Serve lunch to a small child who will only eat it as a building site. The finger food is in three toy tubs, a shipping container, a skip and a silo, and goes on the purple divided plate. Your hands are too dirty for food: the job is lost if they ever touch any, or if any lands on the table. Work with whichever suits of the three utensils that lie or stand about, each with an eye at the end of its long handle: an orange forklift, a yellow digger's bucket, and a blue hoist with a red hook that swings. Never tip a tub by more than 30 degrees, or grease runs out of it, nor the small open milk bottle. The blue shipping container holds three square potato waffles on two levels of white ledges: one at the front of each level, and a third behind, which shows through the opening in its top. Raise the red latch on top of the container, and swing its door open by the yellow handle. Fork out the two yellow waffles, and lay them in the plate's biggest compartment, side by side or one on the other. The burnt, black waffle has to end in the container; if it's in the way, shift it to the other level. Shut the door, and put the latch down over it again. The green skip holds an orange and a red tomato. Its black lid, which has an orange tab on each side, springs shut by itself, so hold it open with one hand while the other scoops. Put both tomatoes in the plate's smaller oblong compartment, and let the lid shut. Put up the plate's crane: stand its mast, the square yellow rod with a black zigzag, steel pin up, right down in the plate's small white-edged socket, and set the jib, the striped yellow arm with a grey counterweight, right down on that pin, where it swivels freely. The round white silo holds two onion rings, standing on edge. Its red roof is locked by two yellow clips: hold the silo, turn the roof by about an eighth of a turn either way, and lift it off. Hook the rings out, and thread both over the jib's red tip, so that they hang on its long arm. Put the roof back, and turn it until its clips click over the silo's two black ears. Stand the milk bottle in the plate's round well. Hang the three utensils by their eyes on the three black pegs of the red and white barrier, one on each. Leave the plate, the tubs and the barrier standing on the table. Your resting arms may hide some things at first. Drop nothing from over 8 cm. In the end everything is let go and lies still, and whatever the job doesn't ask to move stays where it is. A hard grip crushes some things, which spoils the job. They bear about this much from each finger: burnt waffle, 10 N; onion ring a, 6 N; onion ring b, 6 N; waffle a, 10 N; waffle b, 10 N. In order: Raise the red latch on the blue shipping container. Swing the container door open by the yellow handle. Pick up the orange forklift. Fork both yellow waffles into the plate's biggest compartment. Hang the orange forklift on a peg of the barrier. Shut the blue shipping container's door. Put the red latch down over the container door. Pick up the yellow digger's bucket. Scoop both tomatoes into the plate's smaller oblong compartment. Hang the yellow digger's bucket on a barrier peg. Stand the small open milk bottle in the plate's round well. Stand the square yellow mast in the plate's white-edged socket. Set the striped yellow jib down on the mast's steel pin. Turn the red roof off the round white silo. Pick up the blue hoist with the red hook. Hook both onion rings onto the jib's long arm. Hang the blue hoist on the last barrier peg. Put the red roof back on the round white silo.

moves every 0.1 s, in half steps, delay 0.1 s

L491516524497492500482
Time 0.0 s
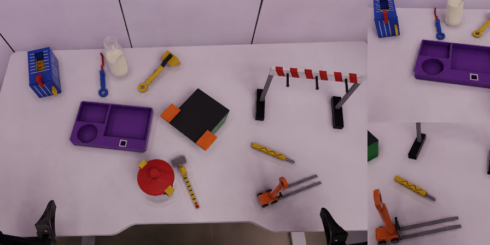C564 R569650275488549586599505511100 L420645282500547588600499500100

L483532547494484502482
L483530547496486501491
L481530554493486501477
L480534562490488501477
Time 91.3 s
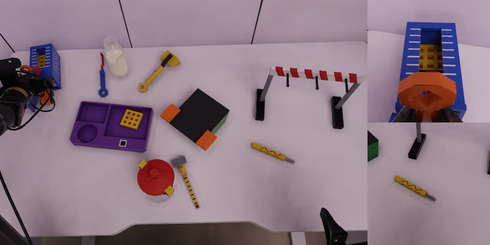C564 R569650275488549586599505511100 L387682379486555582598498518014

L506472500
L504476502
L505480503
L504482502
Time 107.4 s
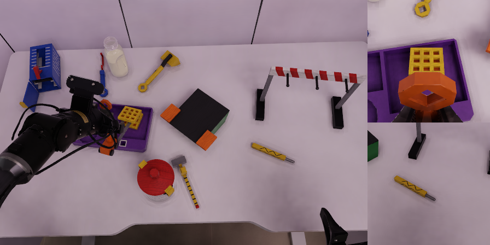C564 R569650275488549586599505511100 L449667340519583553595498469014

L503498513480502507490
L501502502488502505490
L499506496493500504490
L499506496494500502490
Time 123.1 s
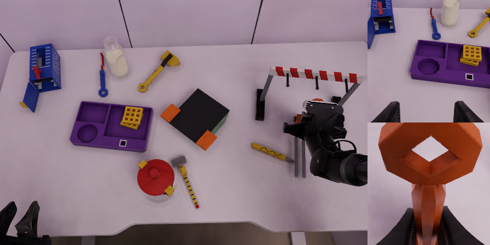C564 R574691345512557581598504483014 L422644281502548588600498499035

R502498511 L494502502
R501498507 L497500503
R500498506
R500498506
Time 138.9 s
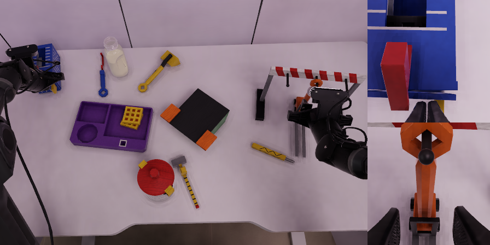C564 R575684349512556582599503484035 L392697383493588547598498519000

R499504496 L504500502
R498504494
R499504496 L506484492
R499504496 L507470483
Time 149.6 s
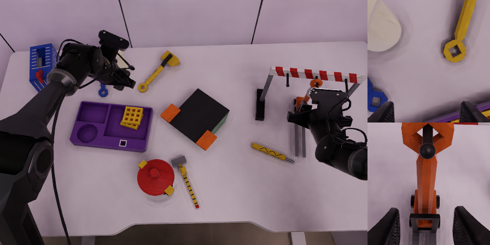C564 R575684348512557581599502484035 L452685377513592538587507451043

L553542533493526495500
L542538530496522495500
L535534528496520495500
L530530525498518494500
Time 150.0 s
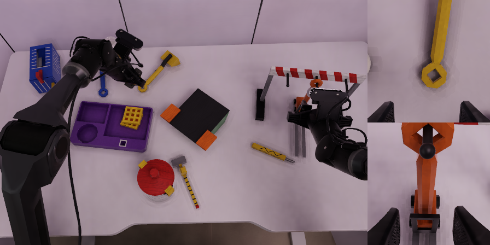C564 R575684348512557581599502484035 L460692382522592532579503439043

L520522517497512497500
L515518514497510497500
L510516515499508496500
L512516516500508497500
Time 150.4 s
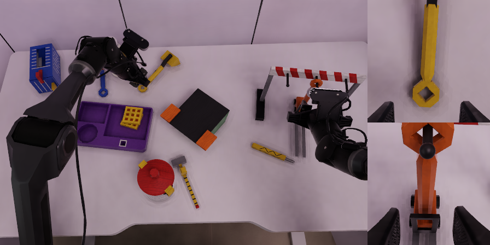C564 R575684348512557581599502484035 L462694384525592530576501434043

L510516515500508497500
L509516513500506497500
L509516513499506496500
L508514512497506497500
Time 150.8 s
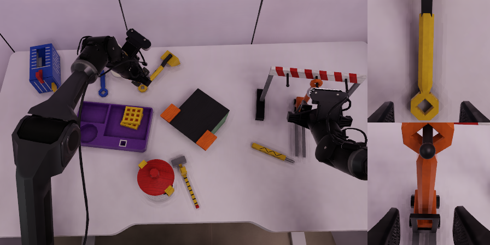C564 R575684348512557581599502484035 L464696386528591530573500432043

L507510508
L504508505
L503506503
L503506503
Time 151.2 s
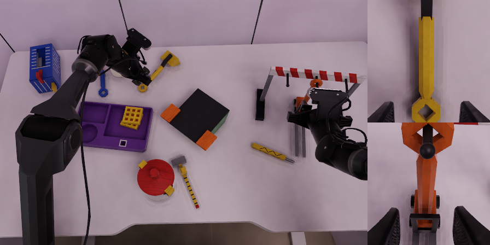C564 R575684348512557581599502484035 L464697387529591528572499431043

L503506503
L503506503
L503504503
L503504503
L503504503
L503506503
L501506502
L501504502
L501504502
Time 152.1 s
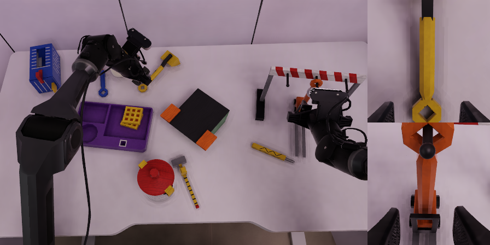C564 R575684348512557581599502484035 L464697387529591528572499431043

hold
hold
L501504502
hold
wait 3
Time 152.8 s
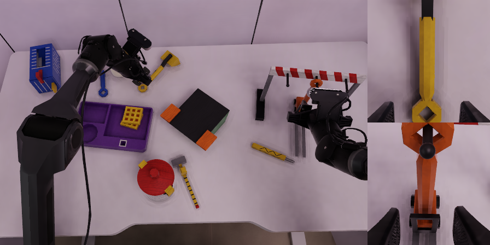C564 R575684348512557581599502484035 L464698387529592528572498431043

hold
L505518506
L511536512
L511532509
L512532511
L515526514
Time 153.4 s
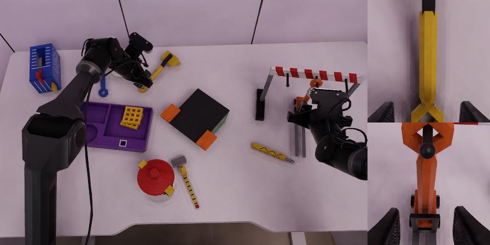C564 R575684348512557581599502484035 L464704388529592526572497431043

L517524517507500499500
L516516512
L515514511
L515512511
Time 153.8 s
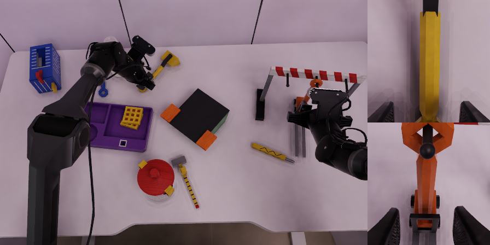C564 R575684348512557581599502484035 L465707389529592527572498431043

L515512511
L515512511
L515512511
L513512512
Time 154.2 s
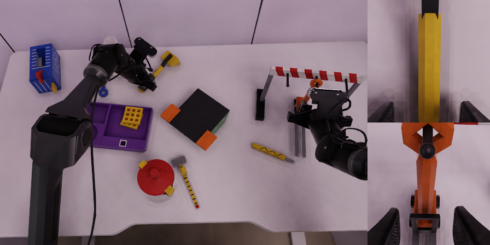C564 R575684348512557581599502484035 L466710390529592527572498431043

L511508509
L511502506
L510498505
L510498505503500500460
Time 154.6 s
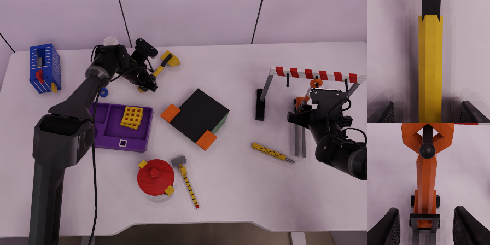C564 R575684348512557581599502484035 L467711391529592527572498431043

L510498505503500500460
L508498503503500500472
L507498502503500500487
L507498502503500500487
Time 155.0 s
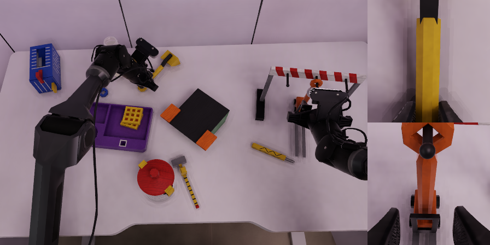C564 R575684348512557581599502484035 L467711391529592528572498430013

L507498502503500500487
L507498502
L507498502
L506500500
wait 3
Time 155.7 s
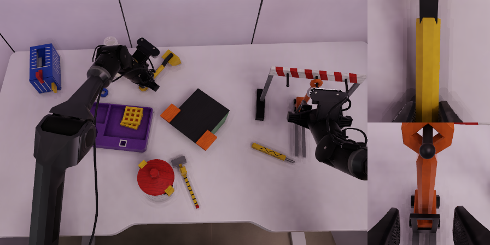C564 R575684348512557581599502484035 L468711391529591529572499430013

L502472499
L500444497
L501428480502508506490
L502416469505516512490
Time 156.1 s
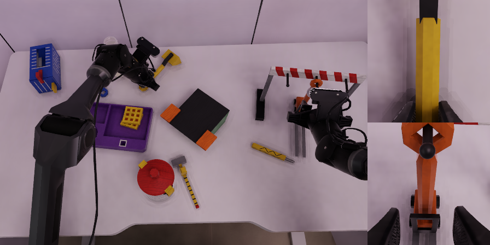C564 R575684348512557581599502484035 L468705390528592529571500430013

L504420454510524518490
L507432441510532523490
L507440435514536525490
L505438439517536525490
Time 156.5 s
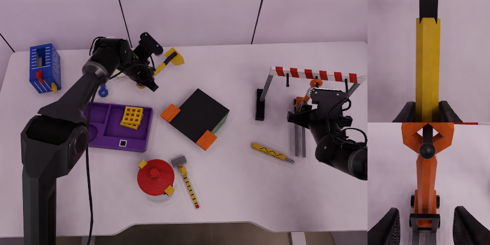C564 R575684348512557581599502484035 L470695381524593528560509420013

L501450459516528518490
L503448460517528517490
L502444453519532518490
L501456465516524515490
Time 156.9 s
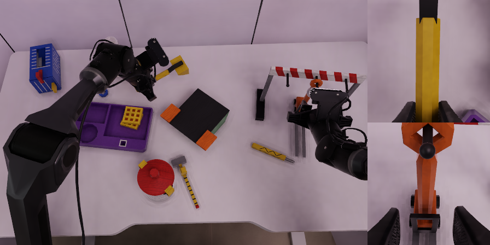C564 R575684348512557581599502484035 L471687372520593532544521413013

L504450462517528517490
L503446455520530517490
L501458465516524512490
R475492487505490503500 L502456466518526514490
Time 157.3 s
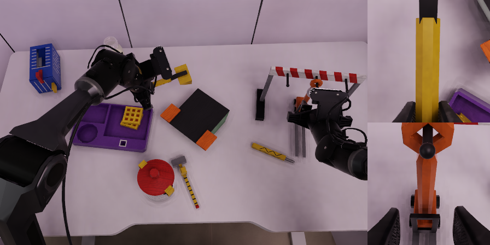C564 R575684348512557581599502484035 L472679364518591537527532409013

R449484473509482508500 L504454462519530515490
R451482474509484508500 L502462466516526512490
R444476475512480511505 L504464468516526512490
R438472472513476512505 L504466468516524512490
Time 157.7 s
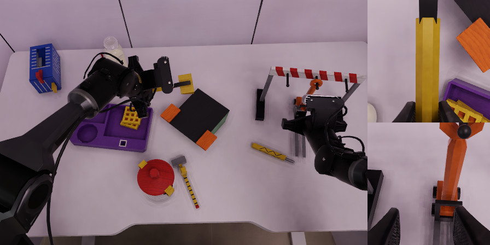C564 R568683343502555584600507493038 L473674358518589542512540409013

R433472469513476515500 L504466465518526514490
R426470467513472515500 L504466462520528514490
R424470465513472518500 L504466462520530514490
R433472469512474516500 L504470465518528514490
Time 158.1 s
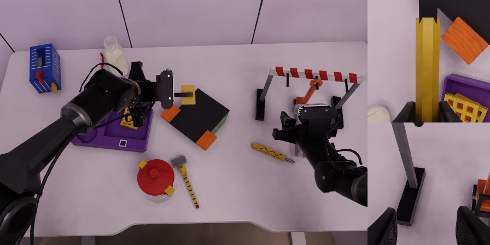C564 R555678336483549586598517510040 L475669350519586548493549413013

R428470467510472518500 L504470465518528514490
R426470464509470519500 L504472462520530514490
R431472467507472517500 L504474465518526511490
R430472466506472519500 L505478463518528514490
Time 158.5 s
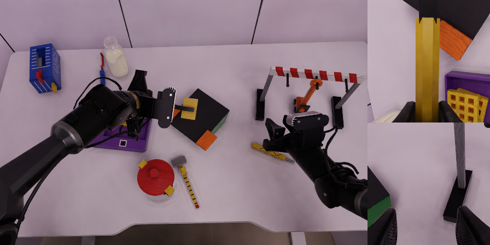C564 R546675331468544584594525523040 L475666343521583551478555419013

R426470464504470520500 L507478462518530514490
R434474467505472517500 L505482466516528512490
R431474464502470517500 L504482465519528513490
R428472460500468518500 L504482462520530514490
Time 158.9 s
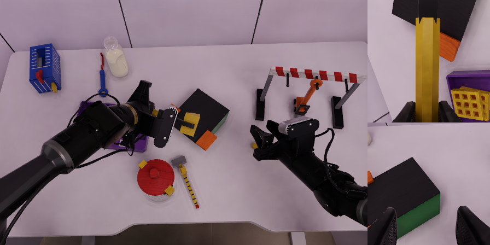C564 R536671325452539579587533537040 L477663336524580554463559429013

R434474464499472517500 L505484466518526511490
R433472463499470517500 L505482466518528511490
R427470463499466517500 L507480462521530511490
R435468469499470514500 L506482468518528511490
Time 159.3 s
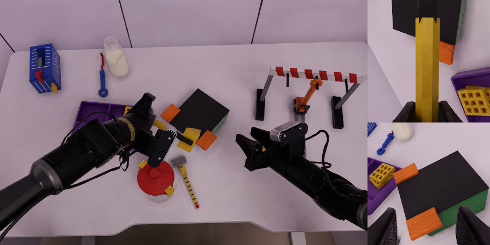C564 R524668318435536567575542551040 L478661328529576558447563443013

R431464467499468514500 L506482468521528511490
R426464464496464514500 L507482462521530511490
R437468470498468513500 L506484468519526510490
R434468467496468511500 L505484466521528508490
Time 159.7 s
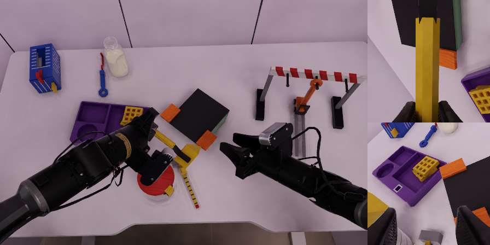C564 R515663312422532554563548561040 L479659322534572560436565459013

R429472464494464508500 L507482462524530509490
R438476469492470507500 L506484468521526508490
R442480471491470505500 L506484473518524508490
R449484473493472504500 L504486478515520505490
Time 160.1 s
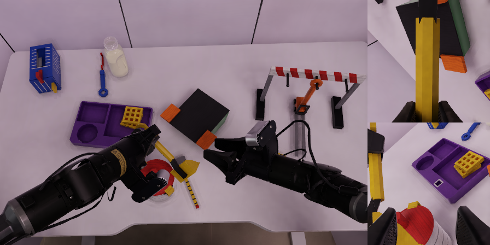C564 R506659307414531539550553568040 L480657316541568561429566475013

R452484476494474502500 L504488480514518504490
R460488479497480503500 L502490485511514504490
R467488484496484501500 L502492493508508503490
R471490488496486501500 L502494499505504503490
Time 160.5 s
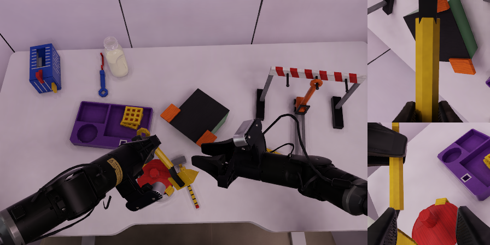C564 R501657303410531530543555572040 L480656313544565561426565483013

R475492490497486500500 L501494502
R478494490497488500500 L500496503
R478494490498488501500 L497496503
R478494490498488501500 L497496503
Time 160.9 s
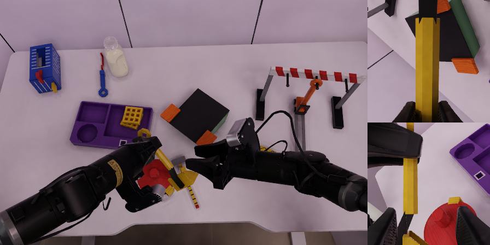C564 R498656302409532525539556573040 L480656313544565562426565484013

R478494493498488501500 L497496503
R482494495498490501500 L497496503
R487496498498494501500 L498496504
R492498499 L498498504
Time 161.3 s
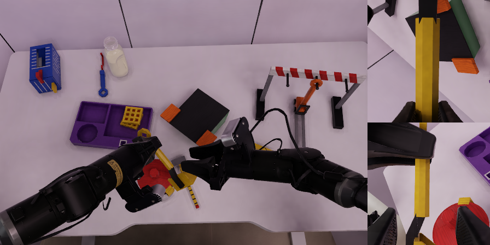C564 R496655301407532521536556574040 L480656313544565562426565484013

R493498501 L497498503
R493498501 L497498503
R493498501 L498498504
R494498502 L498498504
R494498502 L497498503
R494498502 L497498503
R494498502 L497498503
R494498502 L498498504
R494498502 L498498504
R494498502 L497498503
R494498502 L497498503
R496500501 L498498504
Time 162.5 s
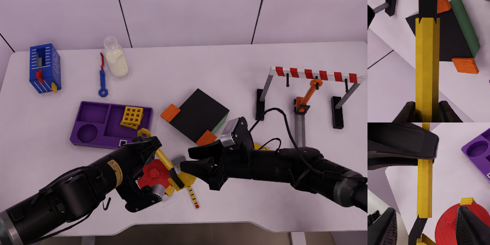C564 R496655301407531520535557575040 L480656313544565562426565484013

L498498504
L497498503
L497498503
L498498504
L498498504
L497498503
L497498503
L498498504
L498498504
L497498503
L497498503
R480508502502502499500 L498498504
R466516503 L498498504
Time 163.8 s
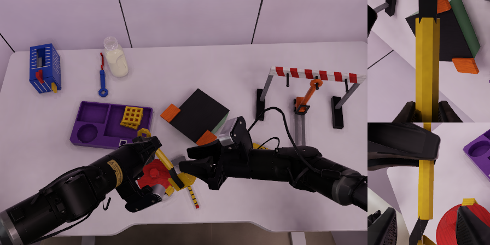C564 R495655300407531519534556575040 L480656313544565562426565484013

R461518507502506496500 L497498503
R477512510500508497500 L497498503
R481510511500508497500 L498498504
R481510511499506498500 L498498504
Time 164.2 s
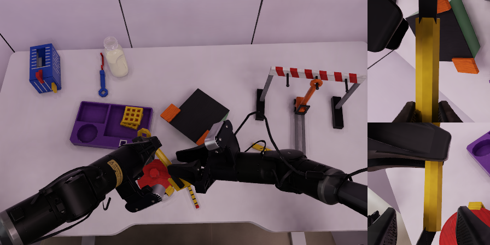C564 R489658300407532519535555576040 L480656313544565562426565484013

R482512513 L497498503
R485510510 L497498503
R487508509 L498498504
R487506509 L498498504
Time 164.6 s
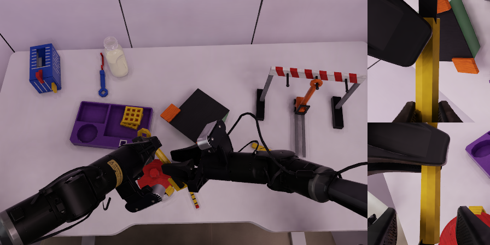C564 R486659301408533520536556575040 L480656313544565562426565484013

R486506512 L497498503
R488506511 L497498503
R492506509 L498498504
R498504507 L498498504
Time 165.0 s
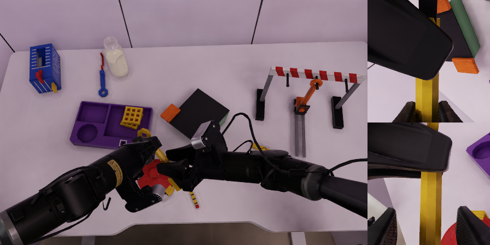C564 R484660302408533520536555575040 L480656313544565562426565484013

R501502507500504500461 L497498503
R502502506500504500461 L497498503
R502502506499504498476 L498498504
R501500504499504498487 L498498504
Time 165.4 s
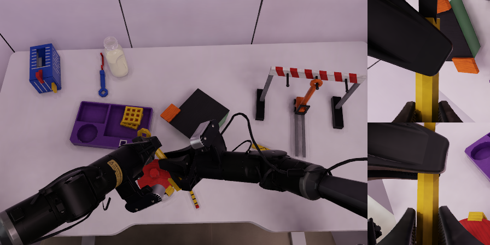C564 R484660302408533521536555575014 L480656313544565562426565485013

R501502504499504498487 L498498504
R501502504499504498487 L498498504
L498498504
R501502504 L498498504
L498498504
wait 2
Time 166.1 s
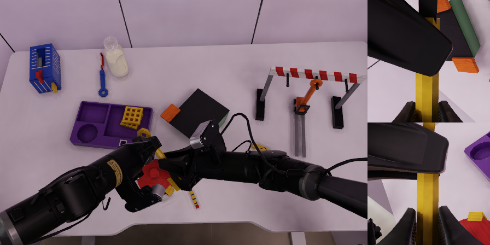C564 R483660302408533521537555575014 L480656313544565562426565485013

hold
hold
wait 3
L500498500499500498523
L500498500499500498523
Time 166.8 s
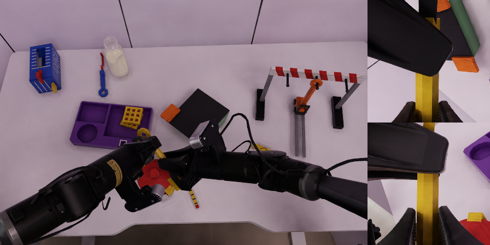C564 R484661303409534522539555574014 L480656313544565562426565485026

L489480481500502500517
R498492494 L474466461
R498492494 L469456455497498497500
R498492494 L472456456492494494500
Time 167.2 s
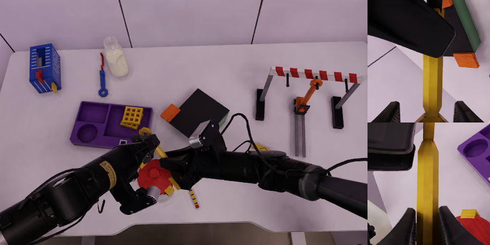C564 R484662303409535523540555574014 L477650309545564563428567484035

R508478506511500506490 L487464476484486485500
R519464518521504511490 L500474494477480477500
R532448533533508514490 L511480504474476470505
R538438541540512515490 L514482509472474468505
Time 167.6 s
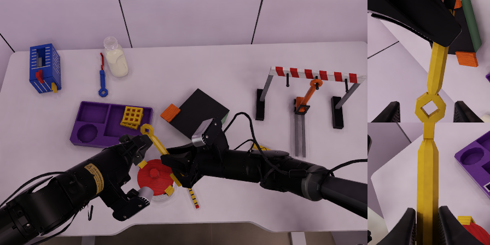C564 R487657307409529530541548578014 L477642308548563562441575470038

R541436544543514513490 L513486512470474468500
R542434545545514511490 L515486514470474468500
R542436545545516509490 L516488512470476468500
R542436545546516507490 L516488512470476468500
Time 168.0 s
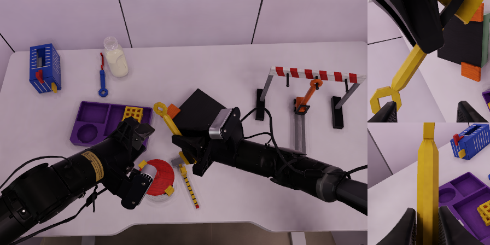C564 R493649316412516544547531583014 L480639311550563559461578450040

R543436542546518504490 L516486512470476468500
R543436542546518504490 L518484514468476467500
R543438542545520503490 L518486514468476467500
R543438542545520503490 L519484513470476465500
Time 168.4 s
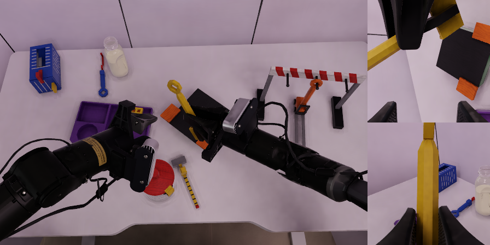C564 R499642323416506554555514583014 L482635314554562557482575436040

R543436542545522500490 L519484513470476465500
R543432542545524500490 L519484513470478465500
R539432538543522500490 L520484514470478465500
R536434535540520500490 L520482514470478465500
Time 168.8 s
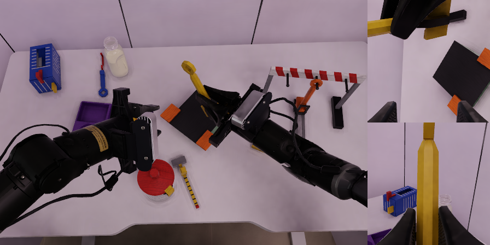C564 R505635331424495565565496576014 L485631317558560556506565424040

R524450521528512502490 L520482514468480464500
R514464509518506503490 L519480515468480464500
R506474500511502504490 L520480514467482465500
R503478500510500505490 L522480516467482465500
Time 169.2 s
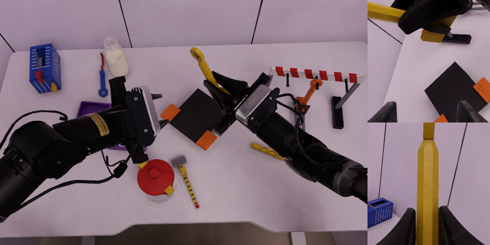C564 R507632334427490568569488572014 L488625321563556554530547417040

R502478499508500503490 L520482514467482465500
R502478499508500503490 L522482513467482462500
R502480499508500503490 L522480513467482462500
R502480499508500503490 L522478516467484462500
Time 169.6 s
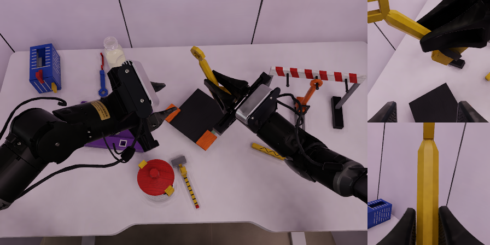C564 R507632334428490568569488571014 L490622324567552552545527415040

R502480499508500503490 L523476517467484462500
R500480497507498505490 L522478516467484462500
R500480497507498505490 L522478516466486464500
R500480497507498505490 L522478516467488465500
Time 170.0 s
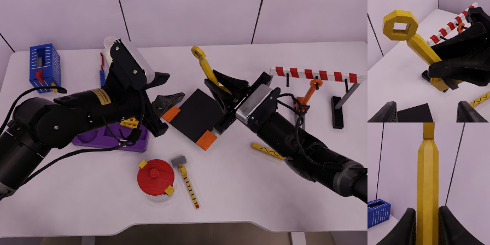C564 R508631334428490569569488571014 L493617327572546551557501418040

R500480497508498503490 L515486511476492476500
R500480497508498503490 L514490507479494479500
R500480497508498503490 L514490507480494480500
R500480497508498503490 L514490507480494480500
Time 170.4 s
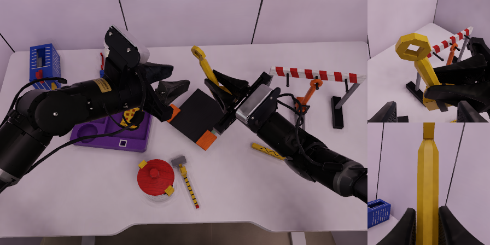C564 R508631335428489568569488571014 L495614330576542550561481423040

R500480497508498503490 L512492505486496483500
R500484497505498503490 L510494505486498483500
R500490497 L511492506486498483500
R500496497 L512490508484496482500
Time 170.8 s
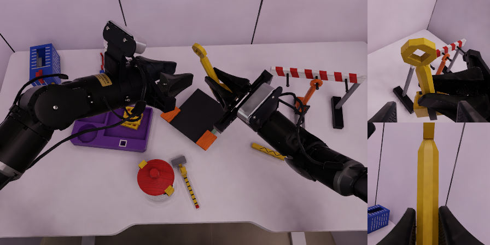C564 R508629335428487568569487571014 L496612331578539549561469427040

L510494505487498488500
R500496497 L507498502492500494500
R500496497 L506500500
L504504499
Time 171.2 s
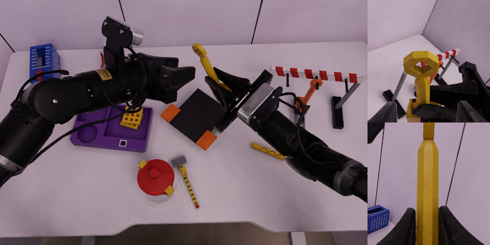C564 R508629335428487568569487571014 L497611332579537549561464429040

L503504497
L503506497
L505506496
L503504497
